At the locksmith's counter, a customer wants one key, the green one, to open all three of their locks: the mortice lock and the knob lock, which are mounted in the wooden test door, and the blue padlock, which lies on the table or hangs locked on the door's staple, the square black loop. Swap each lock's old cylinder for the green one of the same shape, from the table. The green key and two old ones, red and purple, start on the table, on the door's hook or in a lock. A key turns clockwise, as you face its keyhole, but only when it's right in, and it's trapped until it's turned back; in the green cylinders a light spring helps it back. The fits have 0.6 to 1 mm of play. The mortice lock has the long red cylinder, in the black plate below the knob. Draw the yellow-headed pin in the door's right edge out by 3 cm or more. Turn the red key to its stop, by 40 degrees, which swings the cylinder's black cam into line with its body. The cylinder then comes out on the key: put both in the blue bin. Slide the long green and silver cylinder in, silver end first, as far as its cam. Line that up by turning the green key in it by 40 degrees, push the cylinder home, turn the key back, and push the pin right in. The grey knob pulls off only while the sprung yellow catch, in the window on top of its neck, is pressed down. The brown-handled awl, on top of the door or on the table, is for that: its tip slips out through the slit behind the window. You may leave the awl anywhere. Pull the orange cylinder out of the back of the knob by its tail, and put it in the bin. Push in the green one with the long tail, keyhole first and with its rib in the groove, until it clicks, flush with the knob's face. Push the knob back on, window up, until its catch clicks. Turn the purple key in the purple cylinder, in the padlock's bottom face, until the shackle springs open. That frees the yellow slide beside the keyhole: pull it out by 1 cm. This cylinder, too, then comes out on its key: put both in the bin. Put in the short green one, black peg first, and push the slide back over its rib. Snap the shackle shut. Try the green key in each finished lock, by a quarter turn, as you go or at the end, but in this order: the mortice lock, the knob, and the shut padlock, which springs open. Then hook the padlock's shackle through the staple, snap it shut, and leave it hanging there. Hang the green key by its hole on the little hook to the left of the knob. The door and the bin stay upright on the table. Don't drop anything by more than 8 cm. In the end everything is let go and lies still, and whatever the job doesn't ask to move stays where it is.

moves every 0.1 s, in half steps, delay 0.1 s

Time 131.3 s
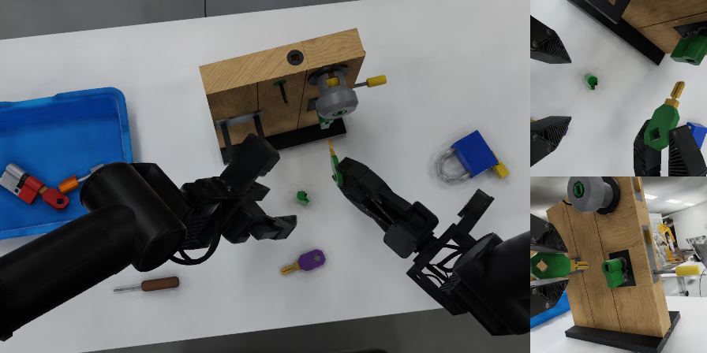C578 R532753310429508570494598482030e591662262 L509769296549585518565479427061e426663241

R510528501527490490490
R506520501517494493490e501538470
R502512502506498497490e506520482
R503504514504502498490
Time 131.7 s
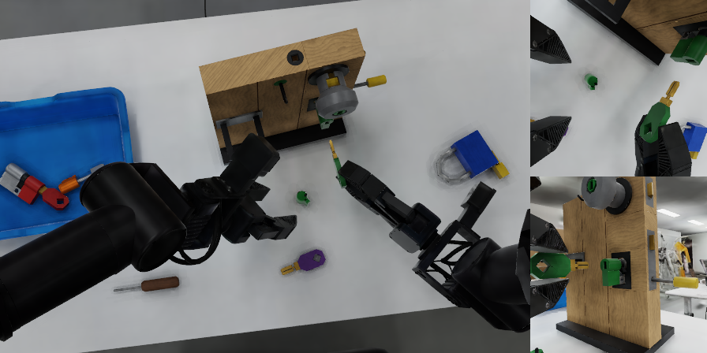C578 R533757310425501566500600497030e589671256 L509769296549585518565479427061e426663241

R499502516
R497502514
R497502514502498500490
R497502512
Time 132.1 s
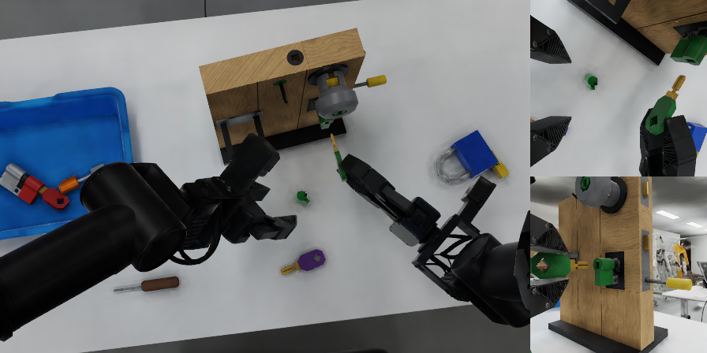C578 R534757313425501566500600499030e589672255 L509769296549585518565479427061e426663241

R498502504
hold
hold
hold
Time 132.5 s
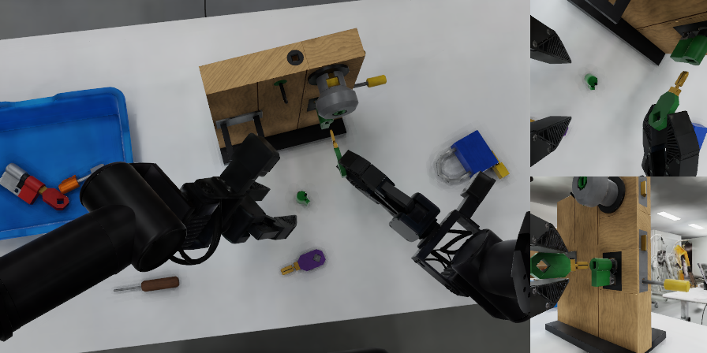C578 R534757314425500566501600500030e588673254 L509769296549585518565479427061e426663241

R496500504497500508490
R493500509495500514490
R493500511495500514490
R497502508497500510490
hold
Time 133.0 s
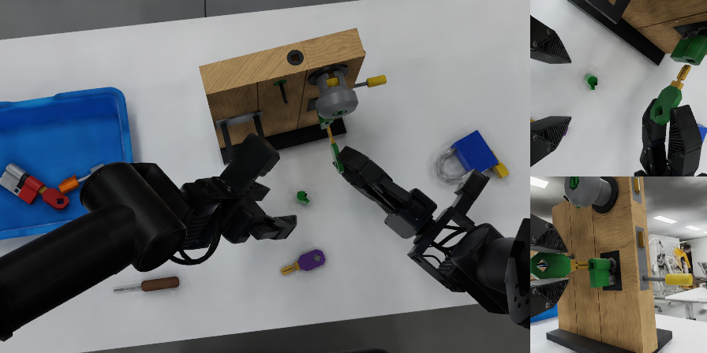C578 R532757316425496566492600497030e587677251 L509769296549585518565479427061e426663241

hold
hold
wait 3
R497498506
R497498510
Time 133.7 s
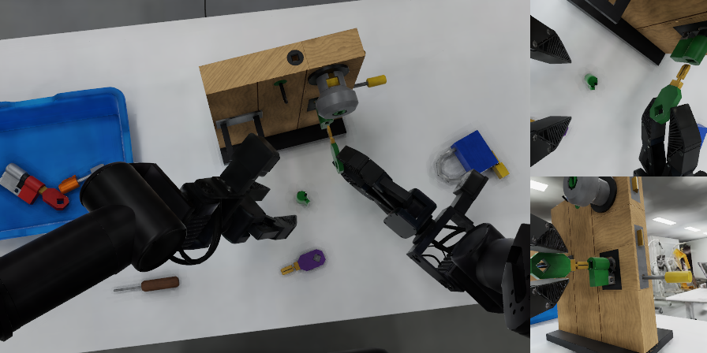C578 R532757316425495566491600497030e586678250 L509769296549585518565479427061e426663241

R497498510
R497500506
R500502504
R500502504
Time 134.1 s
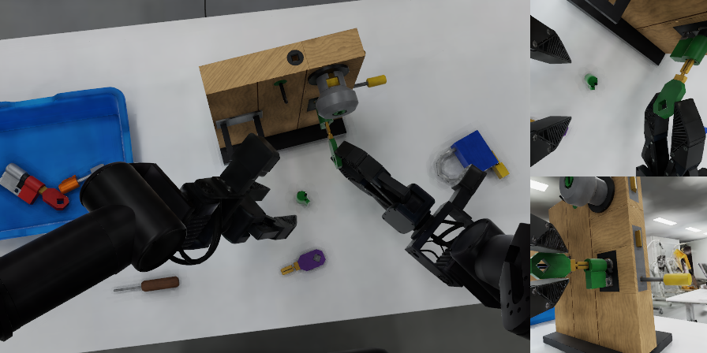C578 R532757318424495565491600497030e585678249 L509769296549585518565479427061e426663241

R499500506
R499500506
R500500504
hold
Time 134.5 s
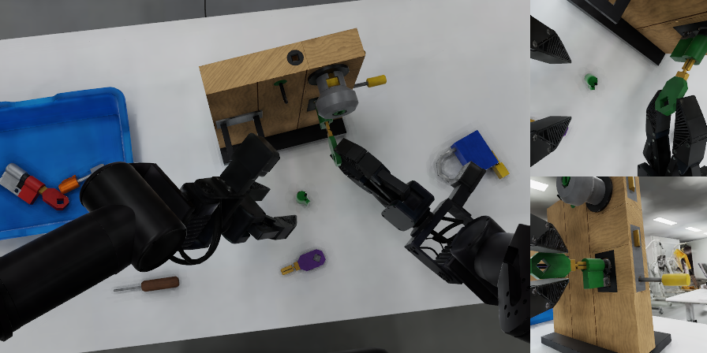C578 R531757319424495565491600497030e585679249 L509769296549585518565479427061e426663241

hold
hold
R497502508
R497500514
R497500514
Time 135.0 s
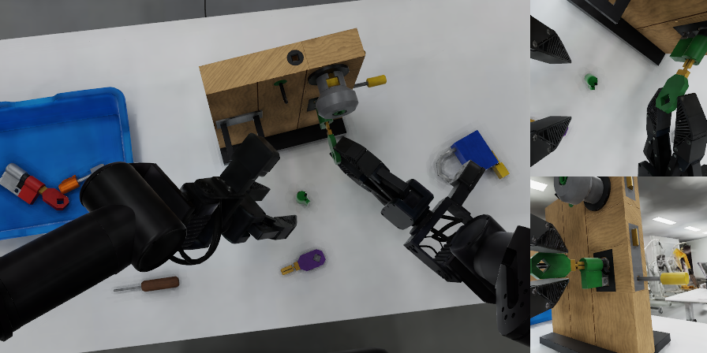C578 R531757320425496566491600496030e584680248 L509769296549585518565479427061e426663241

R497500512500502502490
R495500512
R495500512
R497500508
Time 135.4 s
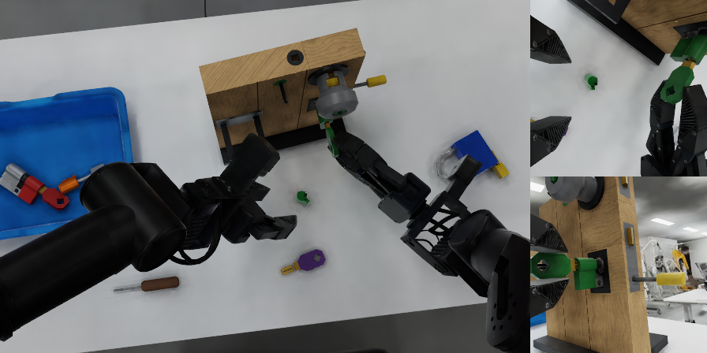C578 R530757323425495566490599496030e582683245 L509769296549585518565479427061e426663241

hold
Re503492508
Re505490512
R502498504e505490514
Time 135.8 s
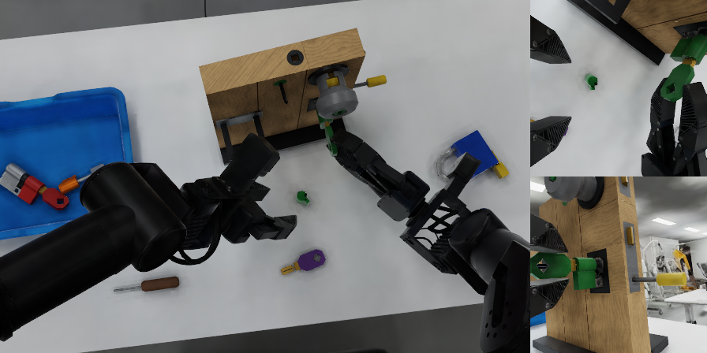C578 R530757323425495566490599496030e581684243 L509769296549585518565479427061e426663241

Re503488514
Re503490514
Re503490512
Re503490512
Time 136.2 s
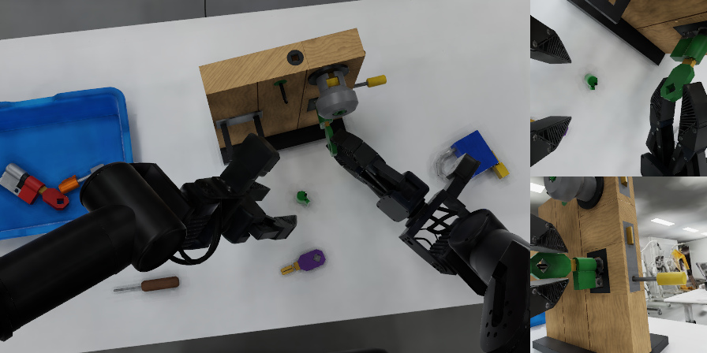C578 R530757323425495566490599496030e581684243 L509769296549585518565479427061e426663241

Re503492510
Re503492510
R502500502500502500514e505492509
R500500502500502500512e505492509
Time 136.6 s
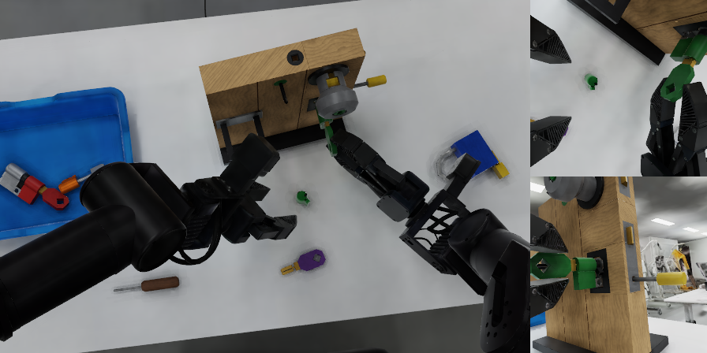C578 R530757323425495566490599496030e581684243 L509769296549585518565479427061e426663241

R502498502500500500510
hold
hold
hold
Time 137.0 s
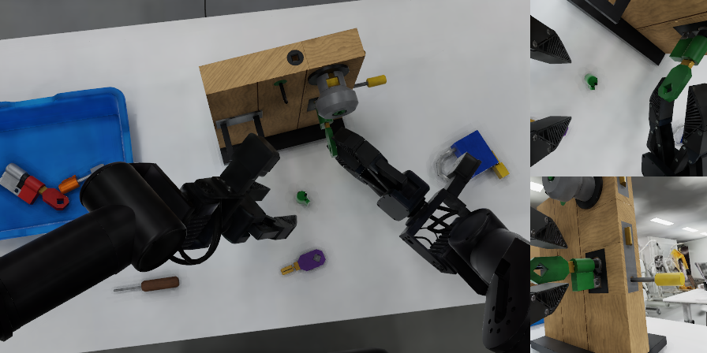C578 R530757324425495566490599496040e581684244 L509769296549585518565479427061e426663241

hold
R505500492489508509500
R511500485478516516500
R512498483474520522500
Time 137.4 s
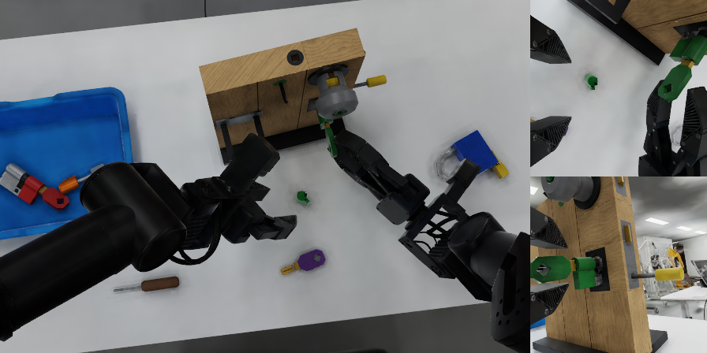C578 R531758322428496569486599492040e584681246 L509769296549585518565479427061e426663241

R511494485476520522500
R505498484476518522500
R505498488474518522500
R501496490474518522500
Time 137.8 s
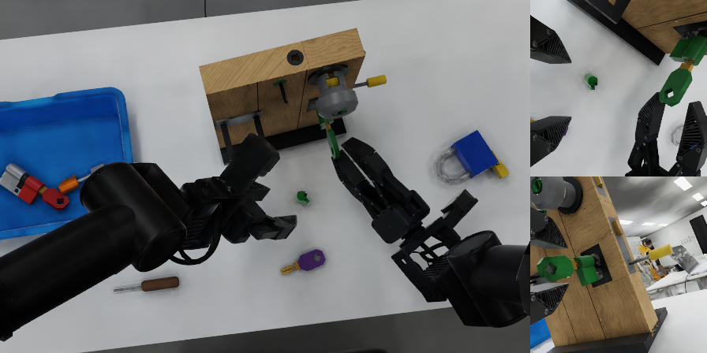C578 R533757319439499579469592477040e590676251 L509769296549585518565479427061e426663241

R499494492476518522500
R495494491476518522500
R495496491474518522500
R495494493474518524500
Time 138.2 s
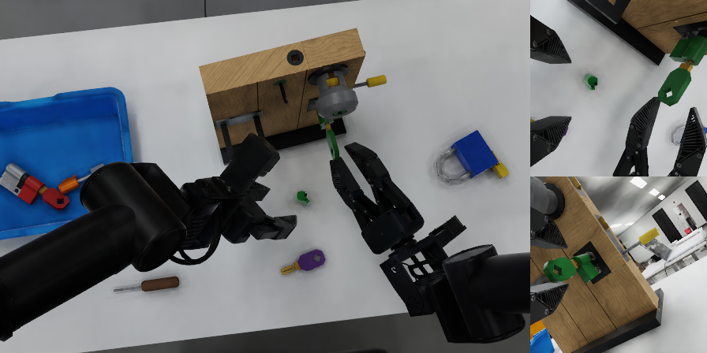C578 R533757317450506587452581467040e594673252 L509769296549585518565479427061e426663241

R494494495476520522500
R494494497476520522500
R490494497474518522500
R492494499476518522500
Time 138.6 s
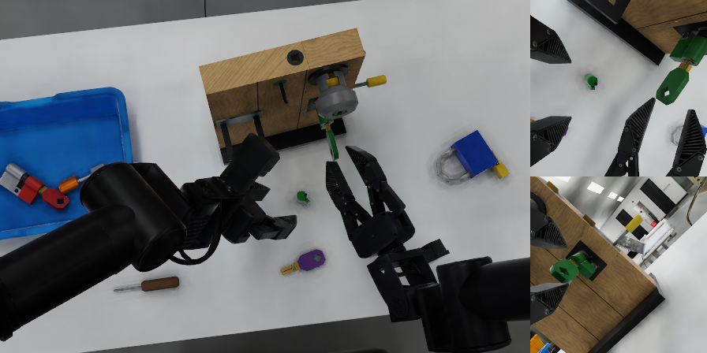C578 R533757316461516591435566461040e597671253 L509769296549585518565479427061e426663241

R492492501476518524500
R492494501476518524500
R494494501476518522500
R492494503476518522500
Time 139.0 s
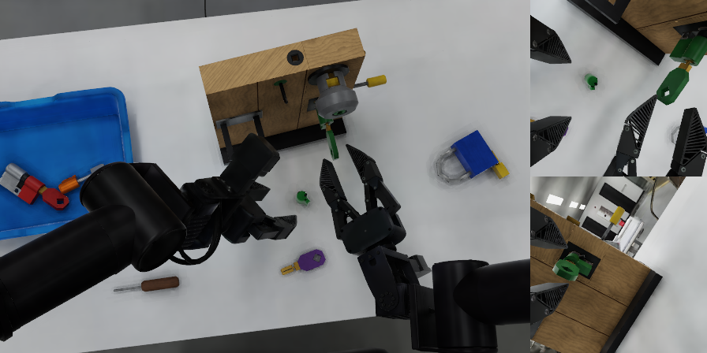C578 R532756316471527592421547461040e600669253 L509769296549585518565479427061e426663241

R491494505476518522500
R491494509476518522500
R491496511476518522500
R491498513478518520500
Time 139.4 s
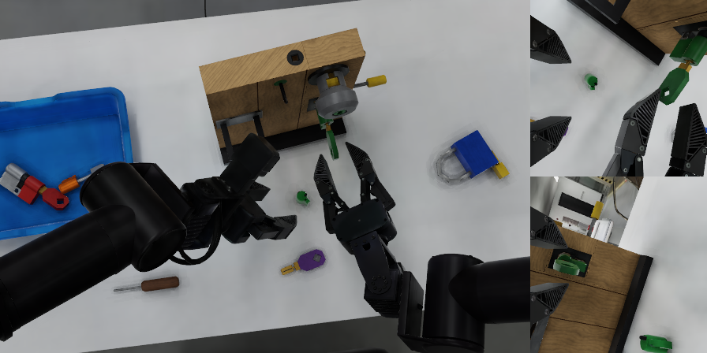C578 R531756317478540589410527465040e602668254 L509769296549585518565479427061e426663241

R491500513482516518500
R493500511487512515500
R495504510485510513500
R495506510485510515500
